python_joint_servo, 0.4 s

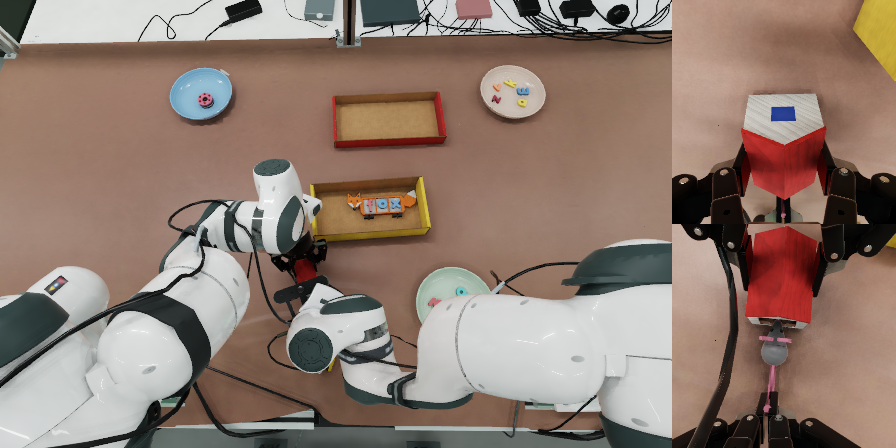R joints 100 35 -13 -113 -16 151 83, 69 99 23, 27 7 -96, 33 -94 2, 6. L joints 56 -38 -114 -137 -70 118 -21, 173 125 37, -36 -9 -93, 24 -97 0, 52. Camera -12 26 938, 33 2 -94, -1 -100 -2
right.servo_j([1.737, 0.617, -0.231, -1.974, -0.271, 2.632, 1.442])
right.gripper.move(0.006)
left.servo_j([0.977, -0.662, -1.996, -2.394, -1.220, 2.058, -0.373])
left.gripper.move(0.052)

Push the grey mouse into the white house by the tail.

right.servo_j([1.737, 0.622, -0.231, -1.963, -0.268, 2.622, 1.449])
right.gripper.move(0.021)
left.servo_j([0.980, -0.663, -2.001, -2.394, -1.218, 2.058, -0.373])
left.gripper.move(0.012)
